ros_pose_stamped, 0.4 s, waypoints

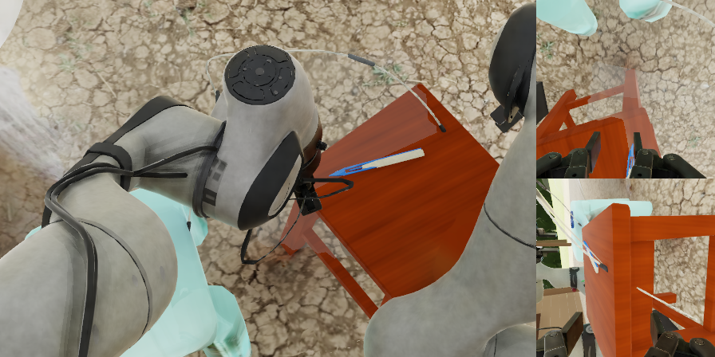R 326 -471 344, -27 86 -44, 12 -42 -90, 72. L 317 -148 405, 3 -17 -99, 100 -1 4, 38. Camera -53 36 1432, 35 -13 -93, -35 -94 0
right_pose: {position: {x: 0.3258, y: -0.4713, z: 0.3436}, orientation: {x: -0.839, y: -0.124, z: 0.082, w: 0.524}}
right_gripper: {position: 0.0718}
left_pose: {position: {x: 0.3167, y: -0.1478, z: 0.4052}, orientation: {x: 0.711, y: 0.698, z: -0.046, w: 0.071}}
left_gripper: {position: 0.0381}

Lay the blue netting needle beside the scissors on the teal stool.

right_pose: {position: {x: 0.3259, y: -0.4713, z: 0.3437}, orientation: {x: -0.838, y: -0.125, z: 0.083, w: 0.525}}
right_gripper: {position: 0.0715}
left_pose: {position: {x: 0.3326, y: -0.2582, z: 0.3856}, orientation: {x: 0.739, y: 0.674, z: 0.005, w: -0.003}}
left_gripper: {position: 0.0376}
